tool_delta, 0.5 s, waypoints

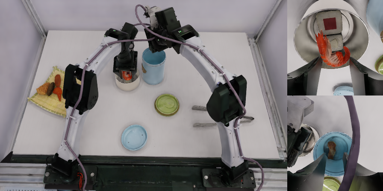R 39 729 660, -37 67 64, 87 0 50, 27. L -78 862 611, 7 97 22, 100 -6 -4, 46. Camera 945, 0 87 50, 100 0 0

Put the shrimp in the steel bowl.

R500500500500500500499 L499500525499504500493
